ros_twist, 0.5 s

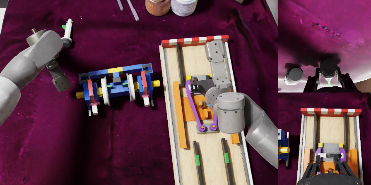R 503 -146 127, 60 13 -79, 21 -98 0, 29. L 614 344 18, 35 23 -91, -55 84 0, 35. Camera 126 13 1113, 32 2 -95, 6 -100 0

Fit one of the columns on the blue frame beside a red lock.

right_twist: {linear: {x: 0.000, y: 0.000, z: 0.000}, angular: {x: 0.00, y: 0.00, z: 0.00}}
right_gripper: {position: 0.030}
left_twist: {linear: {x: 0.000, y: 0.000, z: -0.002}, angular: {x: 0.00, y: 0.00, z: 0.00}}
left_gripper: {position: 0.000}
